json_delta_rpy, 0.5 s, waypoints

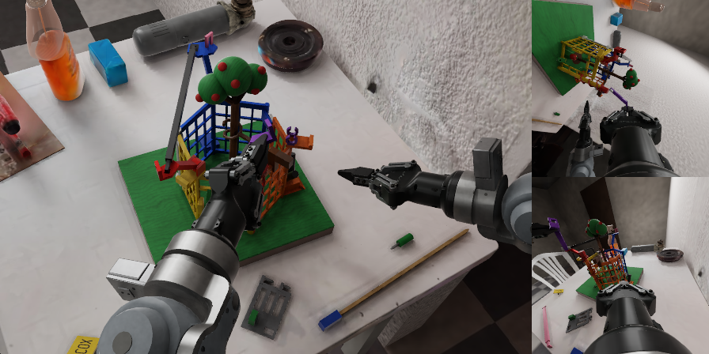R 472 -178 142, 73 54 -42, 49 -84 -23, 0. L 447 -14 319, 74 -66 -12, 36 24 90, 5. Camera 66 184 845, 51 -28 -81, -38 -92 8

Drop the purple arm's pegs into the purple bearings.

{"right": {"position": {"x": -0.1, "y": 0.0, "z": -0.2}}, "left": {"position": {"x": 39.6, "y": -55.0, "z": -6.3}, "rotation": {"roll": -12.5, "pitch": 2.3, "yaw": 5.6}, "grip": 0.00}}
